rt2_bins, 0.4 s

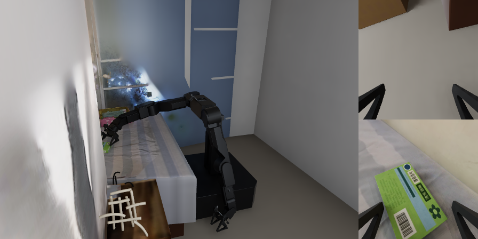R 846 5 43, 57 60 -57, 74 -67 3, 99. L 156 455 -492, 79 20 -58, 0 -95 -32, 99. Base. Camera 717 1547 796, -25 -90 -37, -96 27 0

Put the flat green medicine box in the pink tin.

0 129 128 127 128 128 128 0 128 128 128 128 128 128 2 128 128 128
